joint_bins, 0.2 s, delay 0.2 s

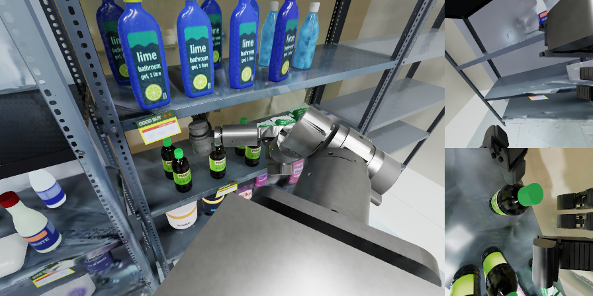R joints -69 51 -127 87 -48 -89 -91, 534 -734 198, 21 -14 -97, 6 99 -13, 65, tips -59 -56 143, -77 -129 143, -53 -149 141, -6 -90 64. L joints -89 -73 -125 75 -69 -108 6, 444 391 -50, 83 33 -45, 32 -94 -11, 129, tips -62 47 147, -95 192 126, -74 219 119, -11 105 32. Torso joints 107. Base. Head -59 38. Camera 26 -49 655, 41 -68 -61, -86 -52 0

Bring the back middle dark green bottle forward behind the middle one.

128 129 128 126 128 129 129 53 128 114 118 138 148 116 139 151 116 128 128 128 128 128 128 128 128 128 128 255 128 128 128 128 128 128 128 128 128 128 128 128 128 128 128 128 128 128
